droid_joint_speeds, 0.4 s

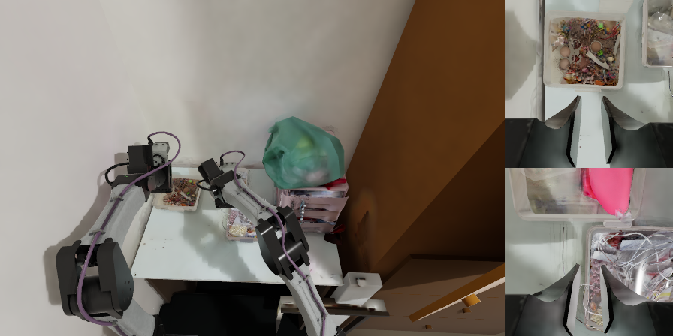R joints 39 135 119 -48 21 33, 447 70 67, 54 -3 -84, 0 -100 4, 23. L joints 7 94 77 -26 5 5, 444 273 179, 74 0 -68, 0 -100 0, 22. Camera -92 -40 868, 67 3 -74, 4 -100 -1

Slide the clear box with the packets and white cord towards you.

[0.00, 0.00, -0.12, 0.13, 0.00, 0.00, 0.74, 0.00, 0.00, 0.00, 0.00, 0.00, 0.00, 0.74]
